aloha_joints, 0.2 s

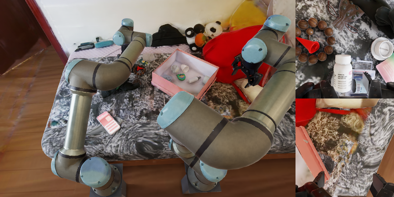R joints 43 -103 102 -89 -90 -158, 368 -446 316, 0 1 -100, -93 -37 0, 88. L joints 71 -39 50 -92 -84 -56, 782 163 75, -13 16 -98, -60 77 21, 56. Camera -166 14 980, 57 0 -82, -4 -100 -3
[1.246, -0.676, 0.866, -1.602, -1.462, -0.977, 0.64, 0.753, -1.801, 1.787, -1.560, -1.563, -2.756, 1.00]

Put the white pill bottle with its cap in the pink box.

[1.247, -0.672, 0.871, -1.613, -1.461, -0.975, 0.64, 0.753, -1.801, 1.787, -1.560, -1.563, -2.756, 1.00]
